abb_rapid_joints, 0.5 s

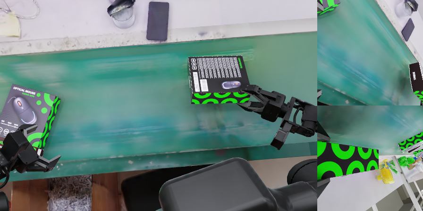R joints 50 -67 -5 -108 33 -32 -23, 278 -257 132, 66 72 -21, 42 -12 90, 57. L joints 42 54 35 -123 19 22 -67, 308 340 172, 27 -65 -71, -92 -39 0, 107. Camera 158 56 1080, 17 -5 -98, -29 -96 0
T_ROB_R: MoveAbsJ [50.2,-67.2,-4.5,-107.6,33.0,-32.4,-23.2], vmax, fine, tool0;
T_ROB_R: g_MoveTo 57.0;
T_ROB_L: MoveAbsJ [41.7,54.0,35.4,-122.9,19.4,22.0,-66.5], vmax, fine, tool0;
T_ROB_L: g_MoveTo 106.6;

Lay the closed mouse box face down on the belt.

T_ROB_R: MoveAbsJ [43.2,-63.0,0.1,-102.5,58.1,-25.9,-34.0], vmax, fine, tool0;
T_ROB_R: g_MoveTo 15.4;
T_ROB_L: g_MoveTo 106.4;
